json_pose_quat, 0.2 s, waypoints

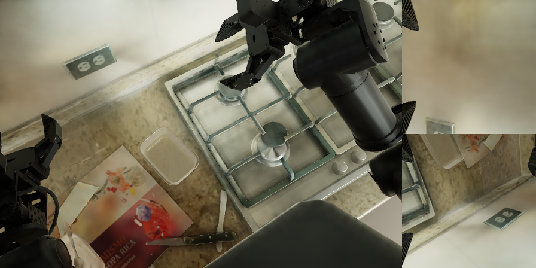R 485 -206 228, 40 56 -73, 90 -41 17, 95. L 596 221 198, 96 -15 -24, -15 -99 3, 95. Camera 149 19 814, 32 -19 -93, -50 -87 0
{"right": {"position": [0.485, -0.206, 0.228], "rotation": [0.128, -0.765, -0.527, -0.347], "gripper": 0.095}, "left": {"position": [0.596, 0.221, 0.198], "rotation": [0.058, 0.787, -0.051, 0.612], "gripper": 0.095}}

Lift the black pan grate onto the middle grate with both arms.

{"right": {"position": [0.477, -0.179, 0.210], "rotation": [0.108, -0.741, -0.600, -0.279]}}
